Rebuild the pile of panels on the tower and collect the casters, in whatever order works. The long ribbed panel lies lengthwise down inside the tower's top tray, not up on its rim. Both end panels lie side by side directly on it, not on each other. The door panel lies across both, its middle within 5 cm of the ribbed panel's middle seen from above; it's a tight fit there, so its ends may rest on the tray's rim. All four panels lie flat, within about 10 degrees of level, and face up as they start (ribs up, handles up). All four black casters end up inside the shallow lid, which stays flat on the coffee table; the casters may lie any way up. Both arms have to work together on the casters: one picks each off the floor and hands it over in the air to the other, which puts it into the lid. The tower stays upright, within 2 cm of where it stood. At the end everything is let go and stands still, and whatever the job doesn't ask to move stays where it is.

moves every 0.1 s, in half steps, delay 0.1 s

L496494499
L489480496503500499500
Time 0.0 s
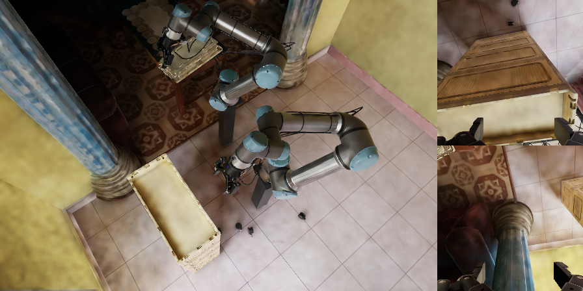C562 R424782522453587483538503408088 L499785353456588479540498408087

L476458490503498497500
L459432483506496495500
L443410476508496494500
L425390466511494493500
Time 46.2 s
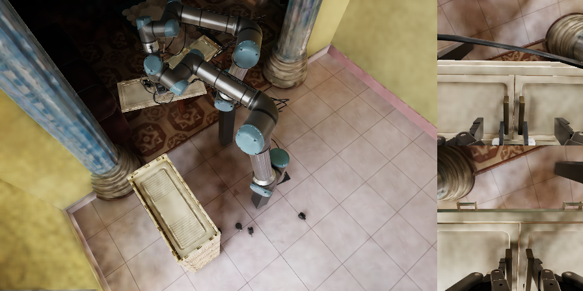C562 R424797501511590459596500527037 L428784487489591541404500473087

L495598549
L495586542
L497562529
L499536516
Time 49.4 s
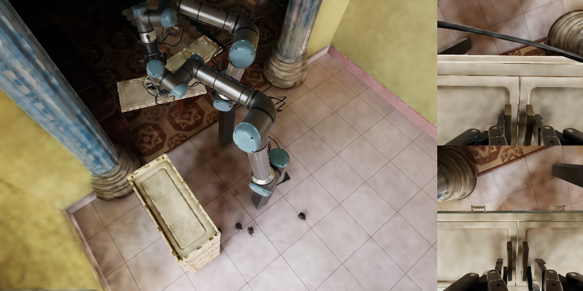C562 R422783507511590459596500526031 L427796493489591540404500473037

R498478512500500500493
R500490506
R499496504
hold
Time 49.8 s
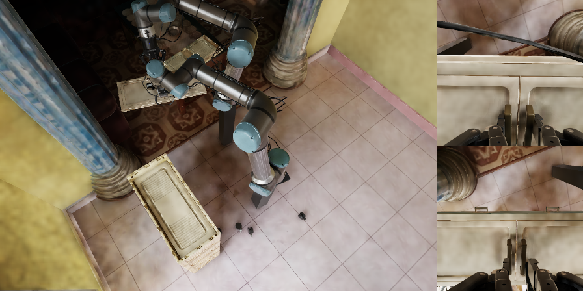C562 R422781508511590459596500526028 L427796493489591540404500473037

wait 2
L495498484500496500490
L476494442498484499490
L451490376499464497490
L426482295495440496490
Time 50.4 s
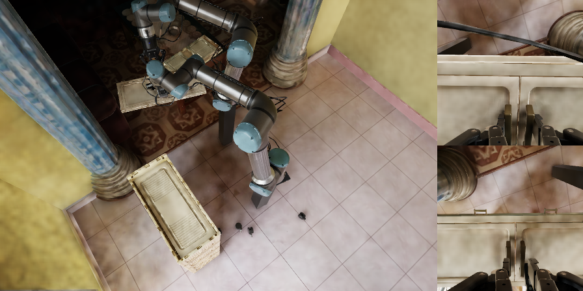C562 R422781508511590459596500526028 L426796490487591540405500470037

L412476206494414494490
L428480247495426496490
L435474184495408494490
L457480262497432497490
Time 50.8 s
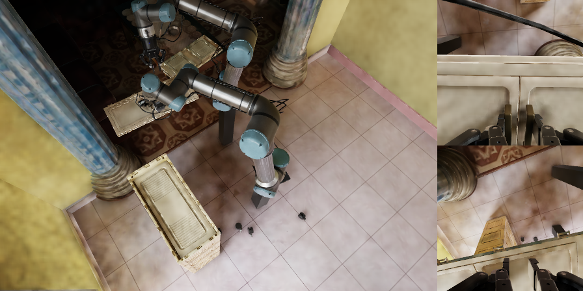C562 R422781508511590459596500526028 L416793459478592532419501442037

L468474186495410494490
L482480257497430497490
L502472172495406496490
L509478243497426497490
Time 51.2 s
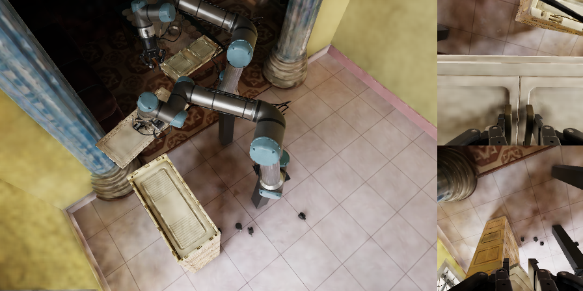C562 R422781508511590459596500526028 L412790426470593522442501419037

L537470160497400497490
L537478235499422497490
L577470160498398499490
L567476238498420499490
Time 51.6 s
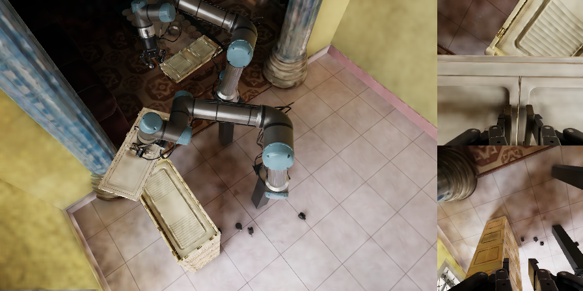C562 R422781508511590459596500526028 L415787390465593509475500403037

L555482304498440499490
L596474247498420499490
L580482305498438499490
L637472222497408501490
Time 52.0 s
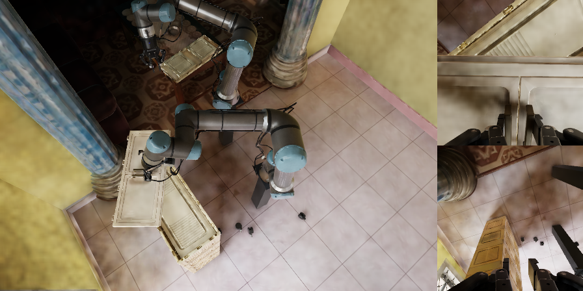C562 R422781508511590459596500526028 L424784361464593497506500400037

L616478283499428502490
L670470231497406503490
L637476296499426504490
L686470261497410503490
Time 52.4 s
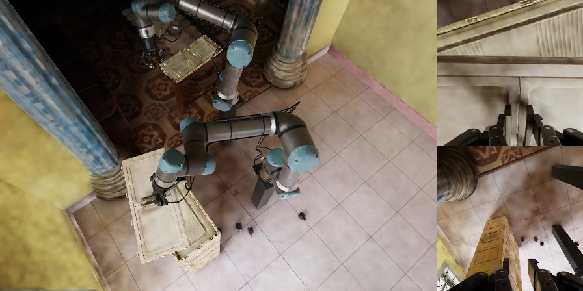C562 R422781508511590459596500526028 L440781331466593484540499408037

L646478321497430503490
L688472301496418505490
L647480353497438503490
L677476342496428505490
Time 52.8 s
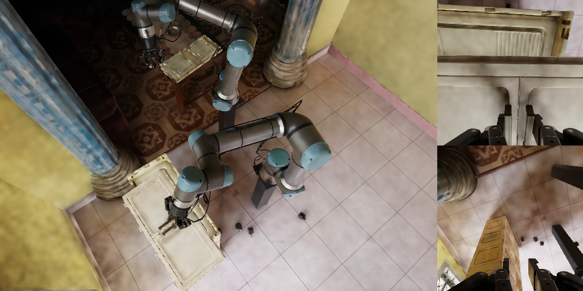C562 R422781508511590459596500526028 L459778308471592473567499425037

L690476348496426505490
L688476360496428505490
L659480388497440503490
L611488426497460503490
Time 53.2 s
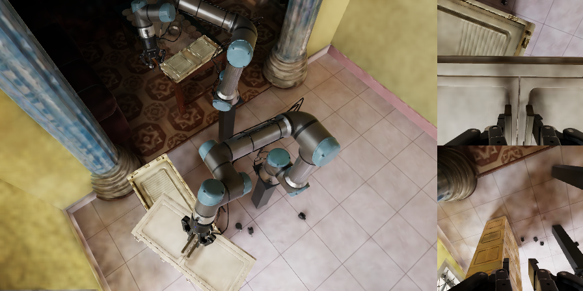C562 R422781508511590459596500526028 L483774289479591464586500450037

L568492456499476502490
L536498478500488500490
L518498489500494500490
L508500494
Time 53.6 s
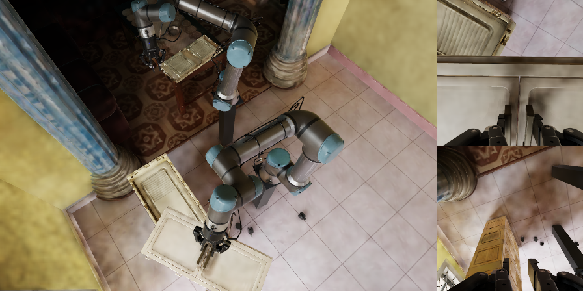C562 R422781508511590459596500526028 L489774285481591462590500456037

L505500497
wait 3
R495504509501502498500
R479518533500514492500
R453538575499530483500
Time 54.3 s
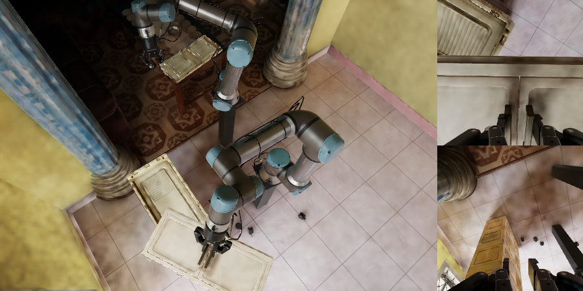C562 R422781509511590459597500526028 L489774285482591462590500457037

R428566628496550472500
R409592685492572460500
R403620742489590448500
R427600701490574457500
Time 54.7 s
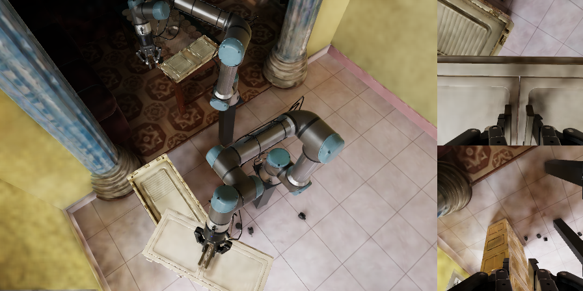C562 R413790525513588454599488504028 L489774285482591462590500457037

R440618739486586450500
R463588679489564463500
R475612727485578455500
R497638771479594447500
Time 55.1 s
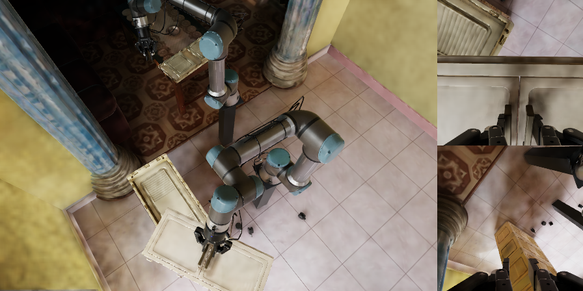C562 R405804554512582445589467470028 L489774285482591462590500457037

R504616728482578457500
R533638764476590449500
R533604695480566462500
R563626727474580456500
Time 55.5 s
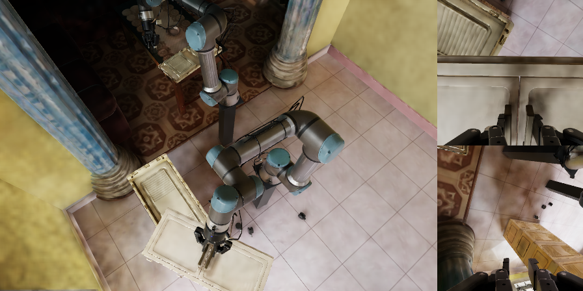C562 R407817581507576436569449448028 L489774285482591462590500457037

R554596670479560466500
R584620700473574460500
R615638716466582454500
R599614673472568464500
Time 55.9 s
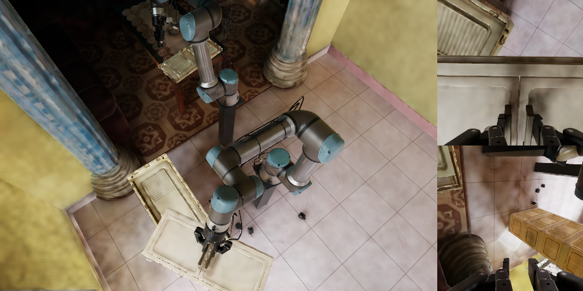C562 R416833608497568426538432437028 L489774285482591462590500457037

R622624679466572460500
R635624666466570462500
R643622654463570463500
R635610632466562468500
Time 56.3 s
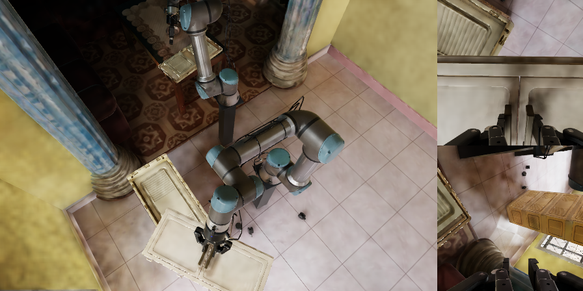C562 R429845626486559421511421439028 L489774285482591462590500457037

R608586597474548477500
R573558563481532486500
R544534535488518492500
R522518517493510496500
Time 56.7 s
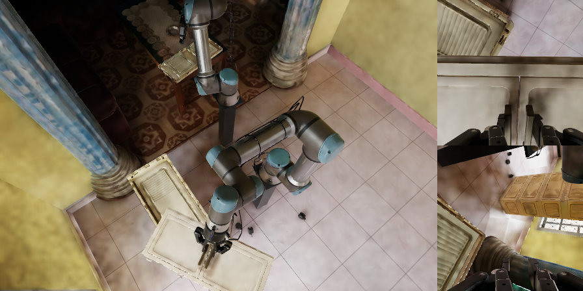C562 R441855637476553419493415447028 L489774285482591462590500457037

R510510507497504497500
R505504504
R501504503
hold
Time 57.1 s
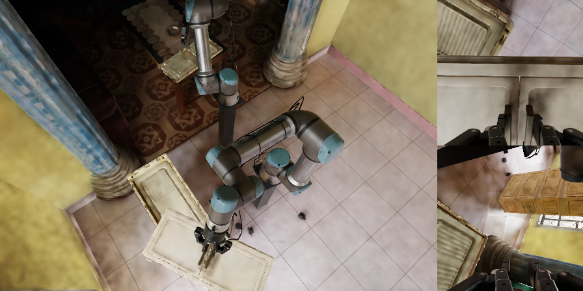C562 R442856638475552418491415449028 L489774285482591462590500457037

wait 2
R515518532503508499500
R554562609506526495500
R618622705510550488500
R610614690509546490500
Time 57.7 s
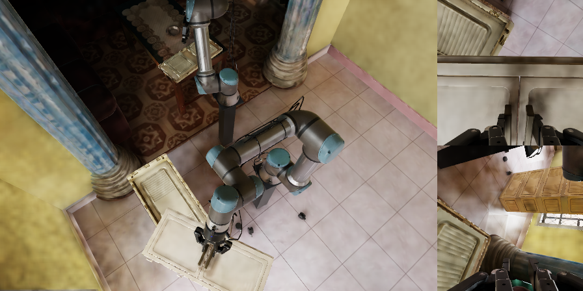C562 R446860645471553421487416448028 L489774285482591462590500457037

R674662747512564487500
R643628687509550490500
R698664717511562487500
R657626660507546490500
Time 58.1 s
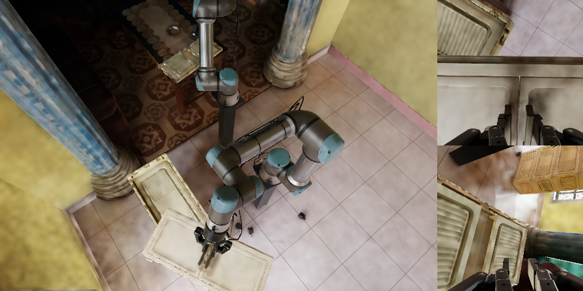C562 R464877672456559432470419449028 L489774285482591462590500457037

R689644666508552488500
R643606618507538492500
R632596600505536491500
R591564564504524495500
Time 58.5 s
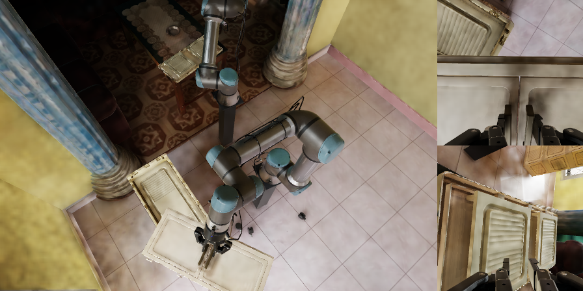C562 R485894691447563444456423454028 L489774285482591462590500457037

R559540539503516497500
R533522523501508498500
R517510512
R508506507
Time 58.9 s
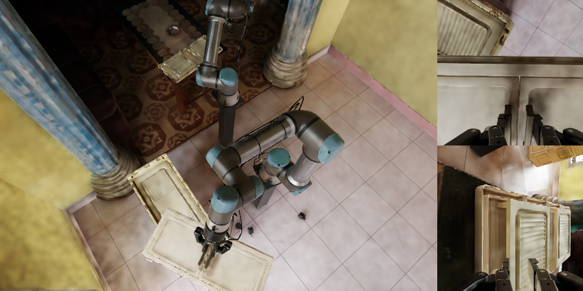C562 R490897695445564447453423456028 L489774285482591462590500457037

R503502503
hold
hold
hold
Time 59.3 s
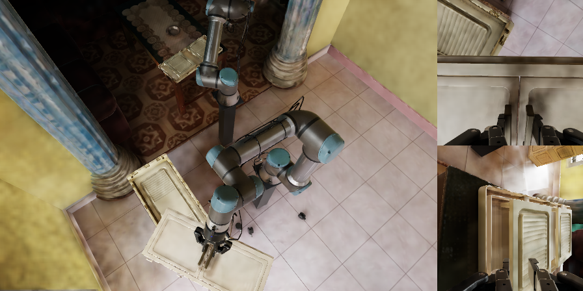C562 R491898695445564447453423456028 L489774285482591462590500457037

R496508492
R492518487
R487526481
R482530478
R478532476
R478532476
